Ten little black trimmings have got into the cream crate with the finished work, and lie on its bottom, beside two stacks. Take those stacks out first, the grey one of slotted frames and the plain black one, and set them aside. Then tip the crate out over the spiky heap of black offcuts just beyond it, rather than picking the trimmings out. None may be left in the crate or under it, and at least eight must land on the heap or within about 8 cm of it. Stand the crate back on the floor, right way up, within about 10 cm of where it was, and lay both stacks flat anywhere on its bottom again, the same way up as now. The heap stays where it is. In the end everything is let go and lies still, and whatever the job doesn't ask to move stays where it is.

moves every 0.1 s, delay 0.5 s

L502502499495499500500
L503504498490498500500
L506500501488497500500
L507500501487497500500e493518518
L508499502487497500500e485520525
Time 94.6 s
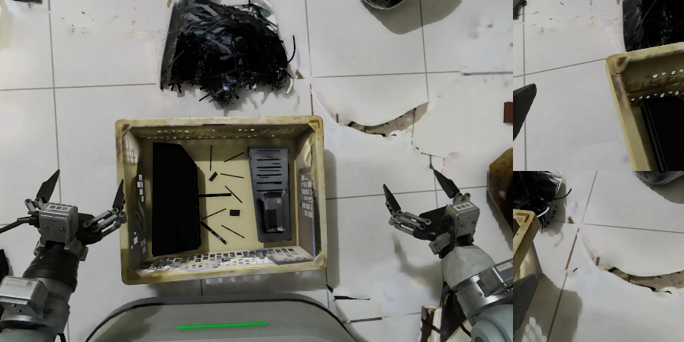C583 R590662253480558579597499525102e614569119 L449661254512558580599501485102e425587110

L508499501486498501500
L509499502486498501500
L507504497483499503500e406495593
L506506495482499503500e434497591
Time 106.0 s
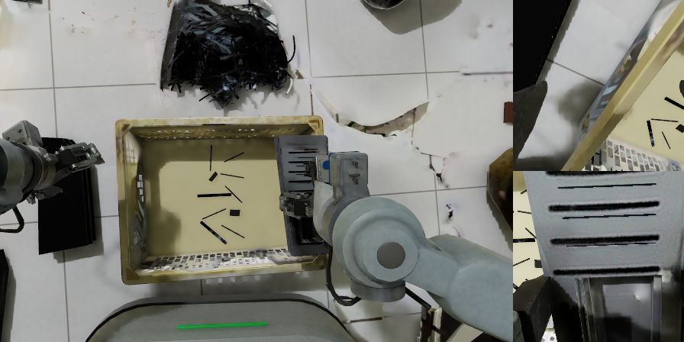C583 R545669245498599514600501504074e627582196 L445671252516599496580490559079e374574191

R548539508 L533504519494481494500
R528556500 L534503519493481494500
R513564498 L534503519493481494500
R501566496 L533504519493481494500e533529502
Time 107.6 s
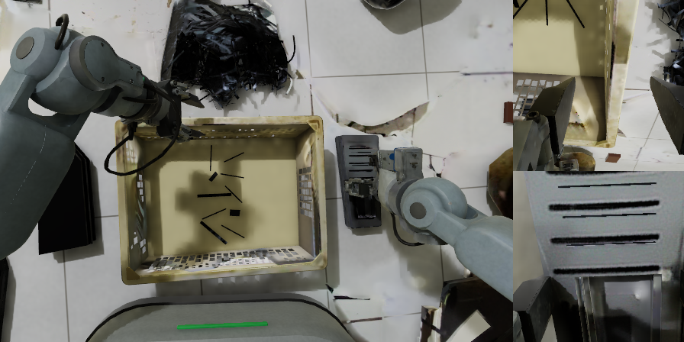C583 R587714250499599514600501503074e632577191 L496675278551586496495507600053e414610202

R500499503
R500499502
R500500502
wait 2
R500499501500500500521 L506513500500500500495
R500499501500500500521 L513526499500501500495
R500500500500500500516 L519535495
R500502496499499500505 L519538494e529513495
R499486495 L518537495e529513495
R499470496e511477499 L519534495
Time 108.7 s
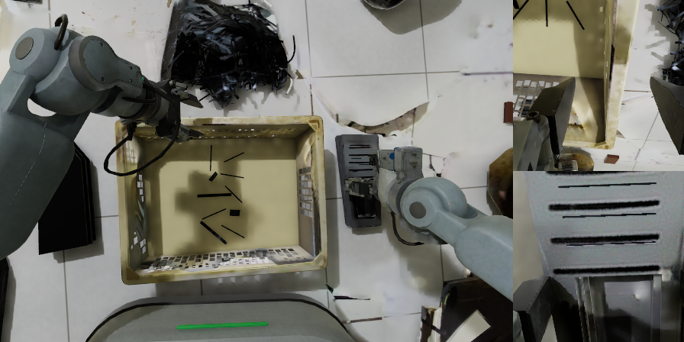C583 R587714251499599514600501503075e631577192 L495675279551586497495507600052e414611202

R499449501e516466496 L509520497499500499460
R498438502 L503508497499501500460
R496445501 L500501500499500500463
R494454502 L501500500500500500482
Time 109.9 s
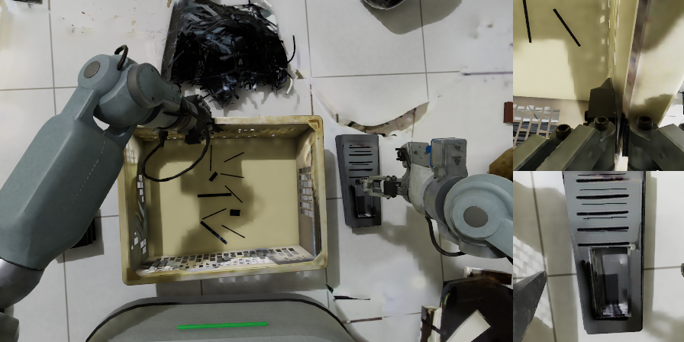C583 R587685251499599515600500504093e640559188 L505695277551586495496508600003e427616201

L501485500501500500498
L501471499503500500498
L500454503509500500498
L502443502512501499498
L506435504515502498498
L506433505517501498498
L504434508518501499498e490500485
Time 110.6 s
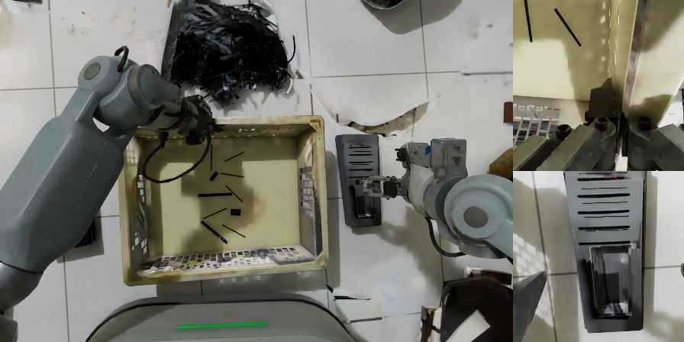C583 R587685251499599514600501504093e640559187 L505693277550586497496506600002e425615200

L504435509519502499498e494500487
L505437513520502499498
L504440515521501499498
L503441518521501500498
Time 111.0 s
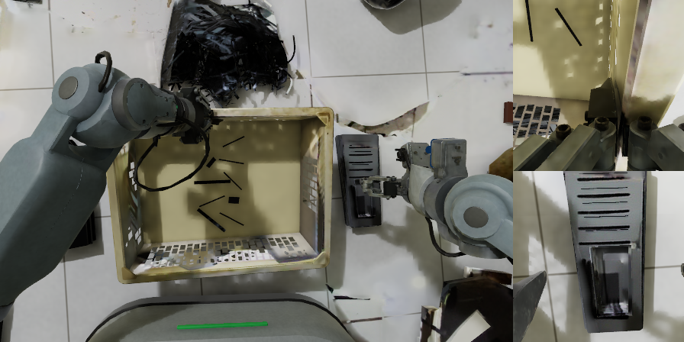C583 R587685251499599514600501504093e640559187 L505672280549586514495487599003e419614195

L503442519520502500498e506503495
L503442525521502500498e510505497
L503442528521501499498
L503450529521501499498
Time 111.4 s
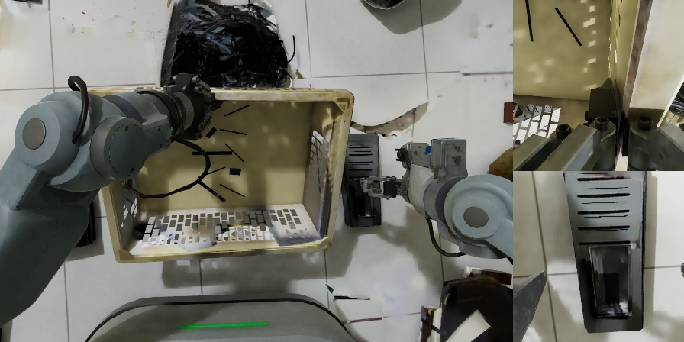C583 R587685251499599514600501504093e640559187 L505648286549579537497459591003e415614190

L502454532522501499498
L500468532522500500498
L500480531521500500498
L500492530520500501498e506504490
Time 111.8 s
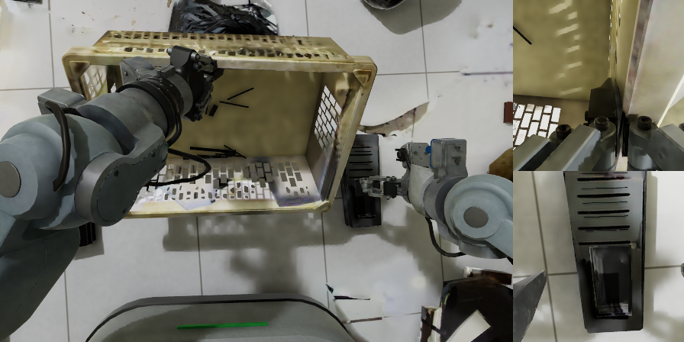C583 R587685251499599514600501504093e640559187 L506627296549565558499434575002e416615189

L500495531520501501498e508504492
L500494533520500500498
L498494534521499499498
L499495531521500500498
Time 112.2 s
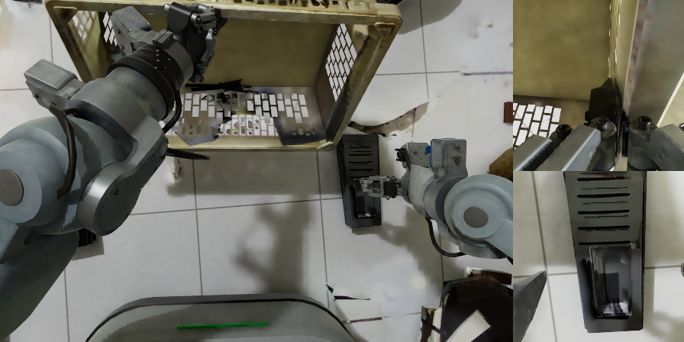C583 R587685251499599514600501504093e640559187 L507611309550542575499413550002e416615188

L500496529521500500498
L499495523521499500498
L499494517521499500498
L499499491521500500498
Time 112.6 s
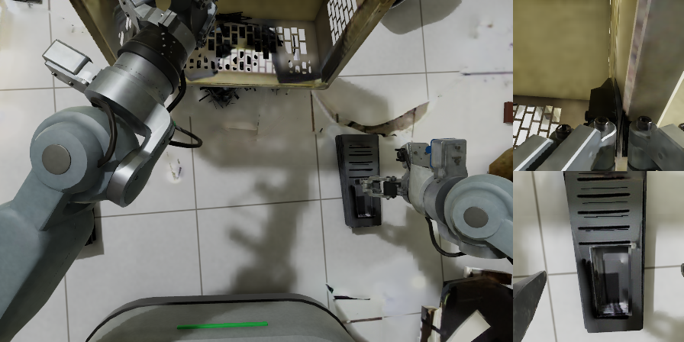C583 R587685251499599514600501504093e640559187 L507609321551518584500402521002e419616186

L499502470521500500498
L500511453520500500498
L499516448519500500498
L499520450519499500498
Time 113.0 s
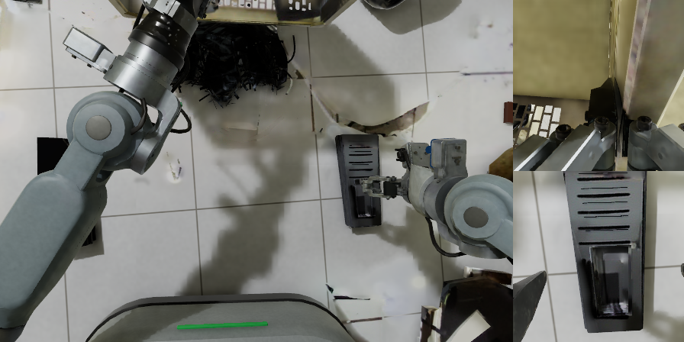C583 R587685251499599514600501504093e640559187 L508608331551492586500400490002e422617188

L500522453520499500498
L500521464517499500498
L499519474513499500498
L497509489507499500498
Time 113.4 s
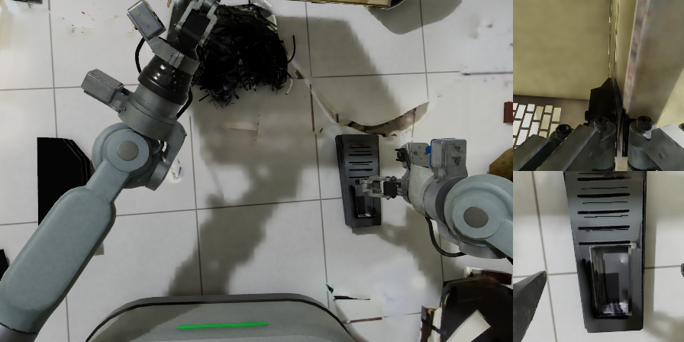C583 R587685251499599514600501504093e640559187 L508611317551466579499408461002e423618183

hold
L499492504
L499490503
L499491503
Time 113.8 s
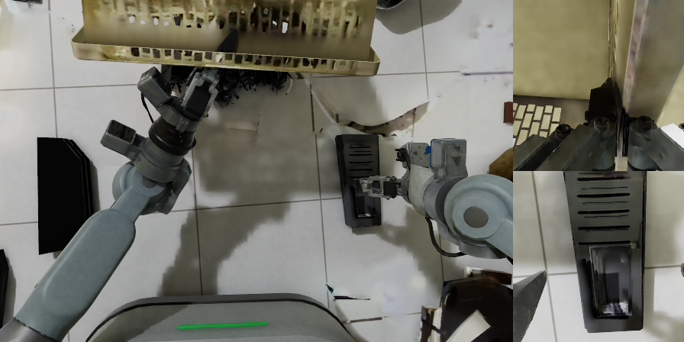C583 R587685251499599514600501504093e640559187 L508620298551447568499421439003e427620178

L499492502
L499494501
L500497501
hold
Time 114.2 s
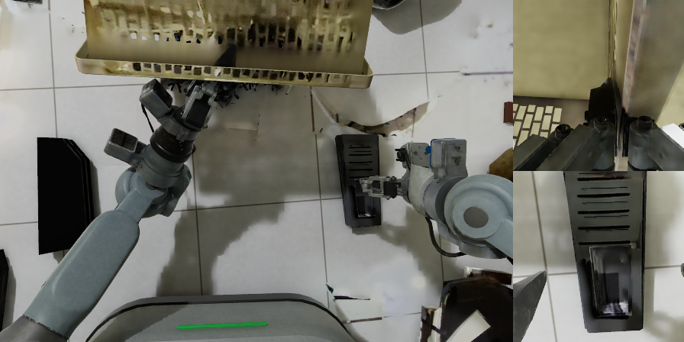C583 R587685251499599514600501504093e640559187 L508623296551445566500423437003e429620178

hold
hold
hold
L499494511494500500498
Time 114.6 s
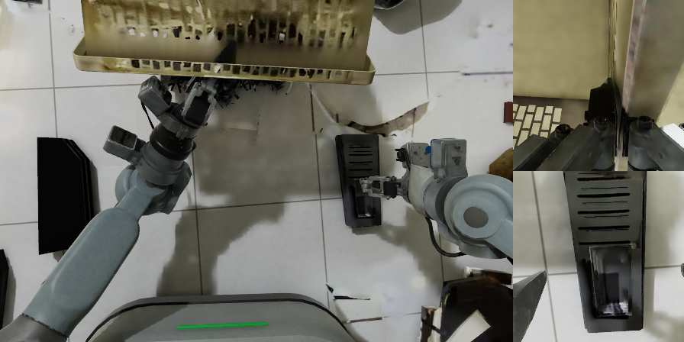C583 R587685251499599514600501504093e640559187 L508621297551444566499424435003e429620179

L499486522489500500498
L499475534485500500498
L501469543482501499498
L501468550481501499498
L501468555482500499498
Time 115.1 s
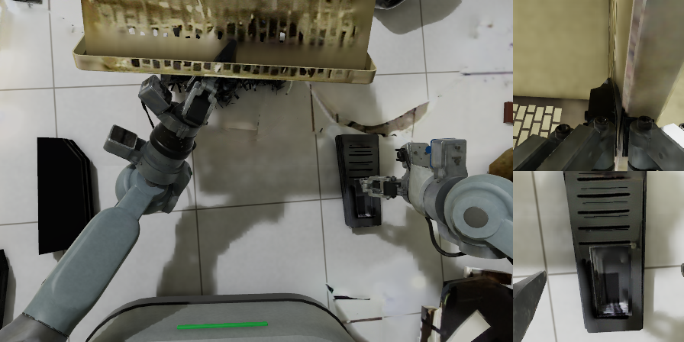C583 R587685251499599514600501504093e640559187 L508621298551445567500423437003e429620179

L500474548481500499498
L500480538480501500498
L502487511480501500498
L500491490480501500498
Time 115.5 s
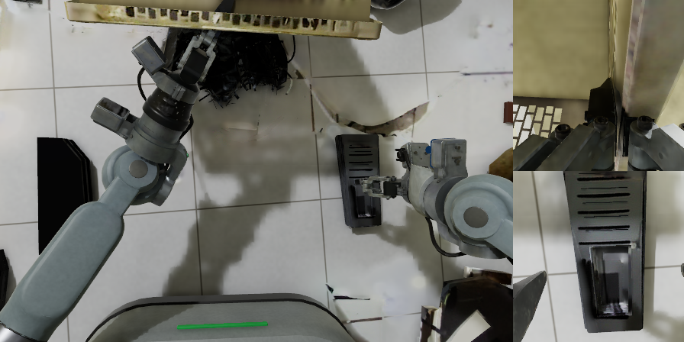C583 R587685251499599514600501504093e640559187 L507615314551465579500409460003e424618180

L501495474479501499498
L501497468479501499498
L501496463479501499498
L501497461479501500498
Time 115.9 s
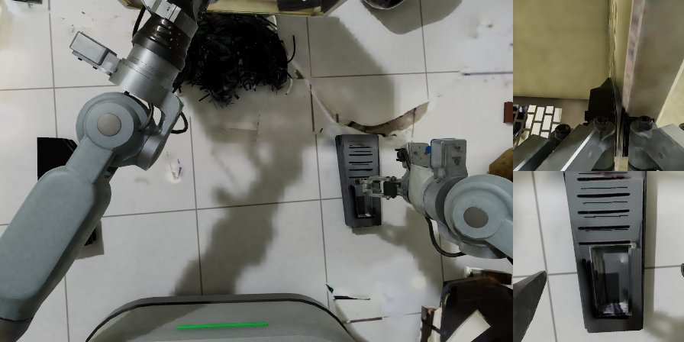C583 R587685251499599514600501504093e640559187 L507610332550492586500400490003e423617188

L501500462479500500498
L501502463479500500498e506502503
L501510464479501499498e507502504
L501517466479501499498
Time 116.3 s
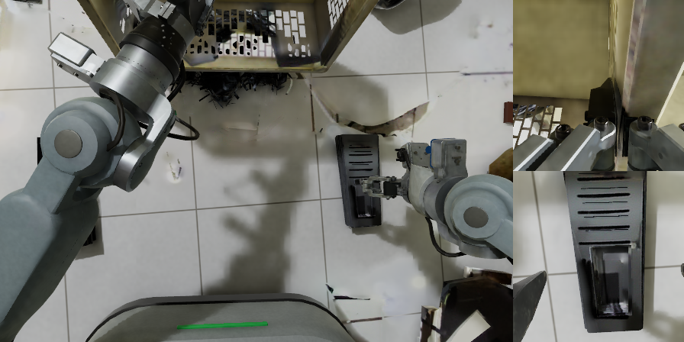C583 R587685251499599514600501504093e640559187 L507611323550520584499403524003e420617186

L500535466477500500498
L500547465477500500498
L501557466477500499498
L499564467476500500498
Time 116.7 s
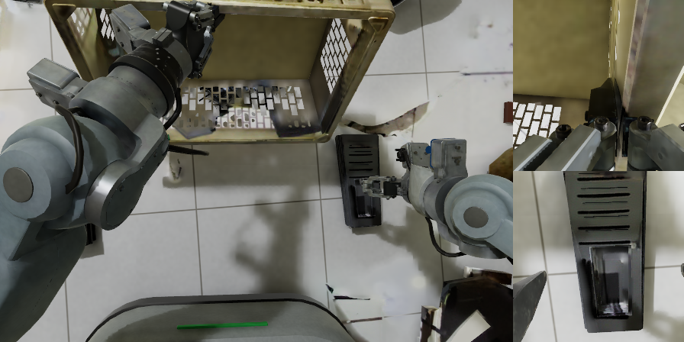C583 R587685251499599514600501504093e640559187 L506613307549546574499416554002e420617186

L499565470475501500498
L499564472474501500498
L498565476475500500498
L499567479476500500498e500498515
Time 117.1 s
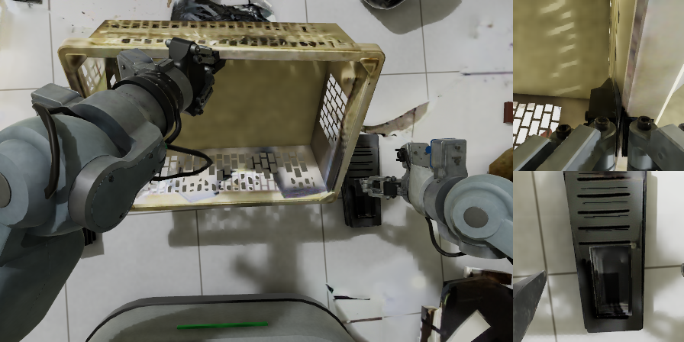C583 R587685251499599514600501504093e640559187 L506627295550566557497436577002e422617187

L499566481477501500498e498496518
L497565482479501500498
L497559485481501500498
L501554483482501499498e505496521
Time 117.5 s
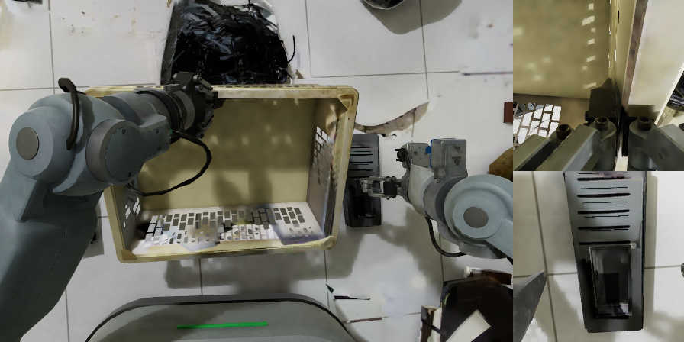C583 R587685251499599514600501504093e640559187 L506651285550580533496464593002e424618187

L501543486486501499498e500495520
L497536488490502501498
L497528491493502501498
L502522491495501499498
